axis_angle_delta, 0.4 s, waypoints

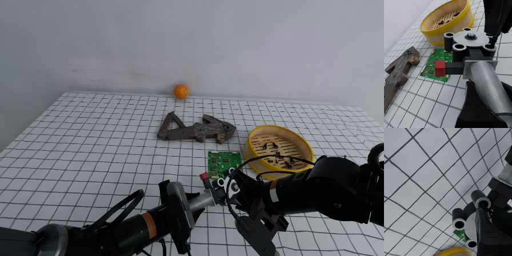R 207 -90 112, 33 33 -88, 54 70 47, 11. L 210 3 93, 55 -74 -40, -82 -36 -45, 29. Camera 23 30 512, 74 -2 -68, 1 -100 4

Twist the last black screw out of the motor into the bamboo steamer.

right position: -0.5 -0.2 1.1; rotation: 0.86 0.06 -0.50 0.7; gripper: 0.0
left position: -0.1 0.2 -0.3; rotation: 0.82 0.55 0.16 0.7; gripper: 0.0
